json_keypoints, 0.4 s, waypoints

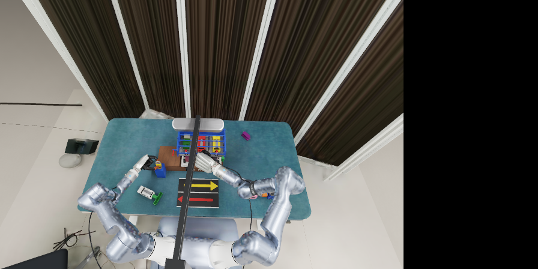R 449 -37 254, 48 -12 -87, 24 97 0, 36, tips -22 95 111, -39 125 133, -34 77 77, -48 82 64, -65 80 58. L 456 250 127, 4 -94 -33, 100 3 3, 12, tips -6 102 109, 12 111 143, 13 82 72, 32 78 72, 49 80 66. Camera -93 -35 1273, 56 3 -82, 5 -100 0
{"right": {"points": [390.9, -23.0, 357.9, 442.1, -64.3, 253.7, 455.4, -9.7, 253.8], "thumb": [-22.3, 94.9, 110.6], "index": [-39.2, 124.7, 133.2], "middle": [-34.3, 77.5, 77.0], "ring": [-47.6, 81.6, 64.5], "little": [-65.2, 80.3, 58.1]}, "left": {"points": [451.8, 363.1, 166.6, 472.4, 250.5, 127.2, 440.6, 249.5, 126.1], "thumb": [-6.2, 102.5, 109.0], "index": [12.0, 110.9, 143.3], "middle": [13.1, 81.7, 71.5], "ring": [32.4, 78.5, 72.2], "little": [49.3, 80.1, 65.6]}}

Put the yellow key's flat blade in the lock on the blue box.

{"right": {"points": [391.3, -22.6, 357.6, 442.3, -64.2, 253.3, 455.8, -9.0, 253.4]}, "left": {"points": [451.9, 363.2, 150.5, 465.8, 251.0, 109.1, 445.8, 250.5, 108.6], "thumb": [-6.2, 102.4, 109.1], "index": [12.0, 110.6, 143.2]}}
